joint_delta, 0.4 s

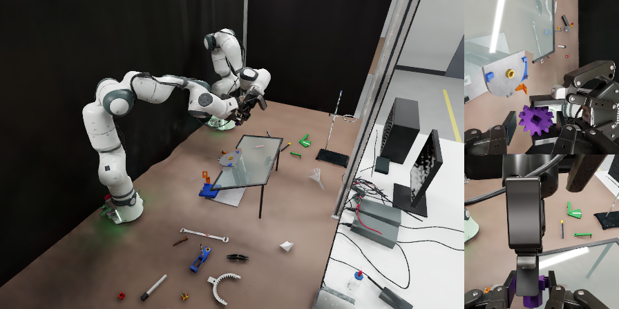R joints 45 1 15 -122 56 161 -71, 342 76 378, 11 74 -66, 99 -15 0, 41. L joints -15 -18 -22 -139 -77 126 18, 341 84 375, -10 -83 -55, -8 -54 84, 52. Camera 954 -1103 1122, -39 70 -60, 88 48 0

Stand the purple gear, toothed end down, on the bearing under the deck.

R501500501501499499501460 L501502500501499503502499
